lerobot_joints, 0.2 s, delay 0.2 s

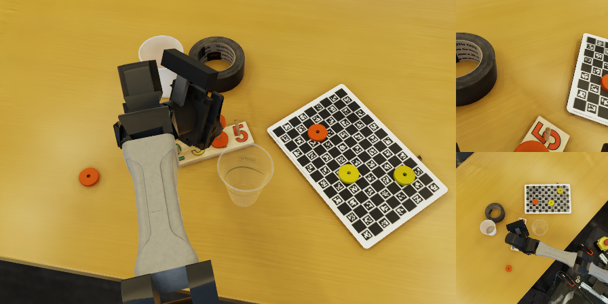R joints 16 141 132 -41 43 32, 591 70 76, 65 -52 -55, -57 -81 10, 33. Camera 142 6 755, 50 4 -86, 6 -100 -1
{"j1.pos": 16.4, "j2.pos": 140.9, "j3.pos": 132.4, "j4.pos": -40.9, "j5.pos": 43.2, "j6.pos": 31.8, "grip.pos": 45}

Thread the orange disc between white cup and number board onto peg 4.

{"j1.pos": 16.4, "j2.pos": 142.3, "j3.pos": 133.6, "j4.pos": -42.0, "j5.pos": 43.1, "j6.pos": 32.0, "grip.pos": 0}
